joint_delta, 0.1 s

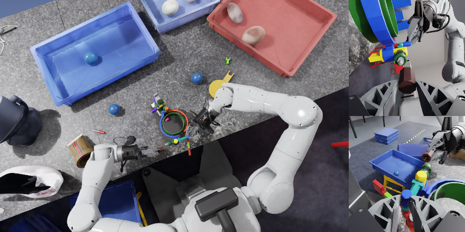R joints 31 -45 -60 -102 74 -28 54, 319 -64 195, -31 79 -53, 92 38 4, 13. L joints 13 -33 24 -79 -95 40 -82, 315 103 183, -32 -95 -3, -23 5 97, 23. Camera 191 77 1257, 22 -10 -97, -41 -91 0

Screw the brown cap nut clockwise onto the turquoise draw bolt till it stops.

R500500500500500500500487 L472461553533468548491477
